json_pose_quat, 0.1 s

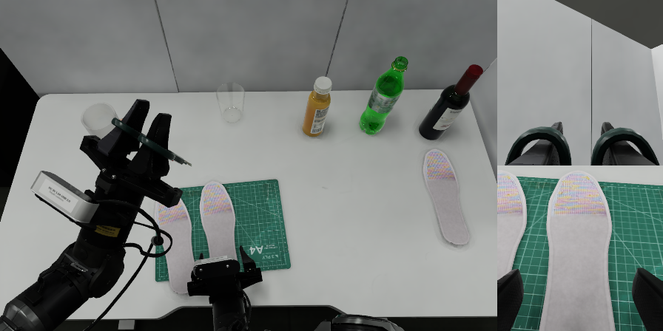R 219 81 57, 83 16 -53, 20 -98 1, 77. L 272 137 492, 67 -42 62, -54 -84 2, 26. Camera 21 17 855, 46 1 -89, 1 -100 -1
{"right": {"position": [0.219, 0.081, 0.057], "rotation": [0.043, -0.869, -0.091, -0.484], "gripper": 0.077}, "left": {"position": [0.272, 0.137, 0.492], "rotation": [0.259, 0.421, -0.116, 0.861], "gripper": 0.026}}

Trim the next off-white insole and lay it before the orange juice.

{"right": {"position": [0.219, 0.082, 0.049], "rotation": [0.049, -0.869, -0.093, -0.484], "gripper": 0.078}, "left": {"rotation": [0.259, 0.421, -0.116, 0.862], "gripper": 0.005}}
